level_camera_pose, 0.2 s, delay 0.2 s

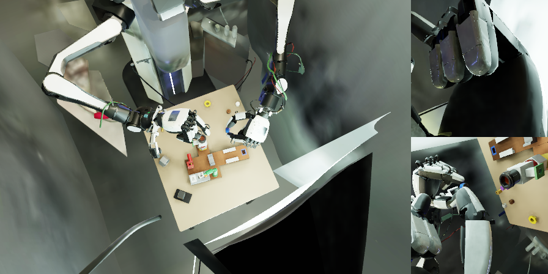R -11 1200 360, 80 55 23, -58 81 8, 35, tips 43 104 66, 46 42 73, 22 75 5, 35 74 -9, 46 75 -28. L 87 1272 396, -100 4 0, 0 8 -100, 16, tips 39 -94 71, 39 -52 72, 22 -73 14, 36 -74 -2, 51 -73 -16. Camera 1452, 0 96 28, 100 0 0
R497800340580555523442581508035t500500500i500500500m500500500r500500500l500500500 L522818349400504500500508400016t500500500i500500500m500500500r500500500l500500500

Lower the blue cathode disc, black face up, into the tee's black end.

R499797339581554524446584494032 L516812345403474499499508400004
